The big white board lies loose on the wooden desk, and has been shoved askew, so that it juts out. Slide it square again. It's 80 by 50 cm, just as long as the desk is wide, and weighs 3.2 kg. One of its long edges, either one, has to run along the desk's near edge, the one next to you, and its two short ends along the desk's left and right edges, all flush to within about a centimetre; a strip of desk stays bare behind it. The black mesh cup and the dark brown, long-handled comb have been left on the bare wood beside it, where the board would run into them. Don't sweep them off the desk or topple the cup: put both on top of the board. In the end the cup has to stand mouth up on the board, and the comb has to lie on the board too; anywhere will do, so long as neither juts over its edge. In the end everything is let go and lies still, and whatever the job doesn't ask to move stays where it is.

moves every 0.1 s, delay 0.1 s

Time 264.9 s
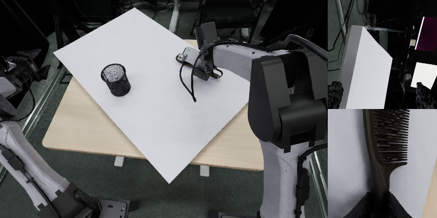C562 R534632368505585552549453573018 L365621382525526593505403525074

hold
hold
hold
R499498501
R499497501500499500514 L501504501
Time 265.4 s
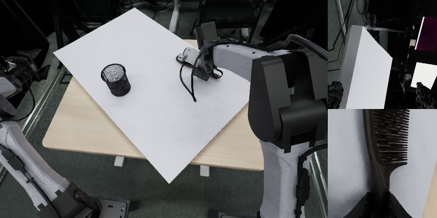C562 R534632367506586551548453574018 L365621382525526593505403525074

R499496501500499500510 L501509502
R499495502501499500515 L501514504
R499492505502499501509 L500520505
R498478501502499501506 L500524506
R498465498 L501524506
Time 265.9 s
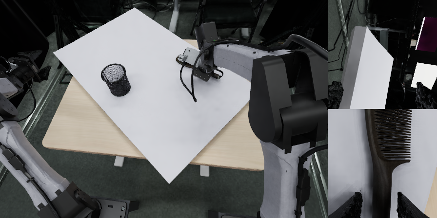C562 R534632366506587549548454575037 L365624382525526593504404526074

R497465499 L501516506
R499458497504501502500 L502513508
R500457492503504503500 L502512510503500502500
R500467492502504503500 L503510510503500502500
R502478492502510507506 L504513510
